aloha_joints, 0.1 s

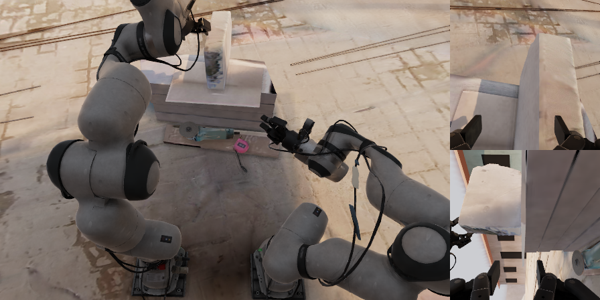R joints 52 -48 -75 -162 87 142 -65, 460 -166 316, 65 76 -3, -1 -2 -100, 50. L joints -7 -1 -2 -101 -15 137 -4, 694 99 527, 57 -26 -78, -5 -96 28, 89. Camera -140 -28 1172, 48 1 -88, 2 -100 0
[-0.118, -0.012, -0.030, -1.767, -0.258, 2.393, -0.068, 1.00, 0.906, -0.837, -1.311, -2.826, 1.511, 2.476, -1.140, 0.56]

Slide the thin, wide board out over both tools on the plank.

[-0.068, -0.145, 0.106, -2.007, -0.766, 2.397, 0.339, 1.00, 1.013, -0.796, -1.400, -2.756, 1.422, 2.408, -1.085, 0.56]
